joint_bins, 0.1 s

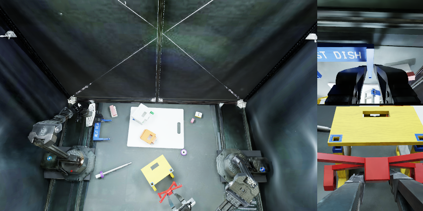R joints 51 28 11 -69 93 133, -163 -79 140, 79 57 -24, 59 -81 0, 22. L joints 87 2 45 -37 46 -70, 272 351 39, 0 -44 -90, 100 4 -1, 12. Camera -177 10 1254, 42 -2 -91, 2 -100 3

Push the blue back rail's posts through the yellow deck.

128 128 128 128 128 128 0 123 120 121 131 140 131 0
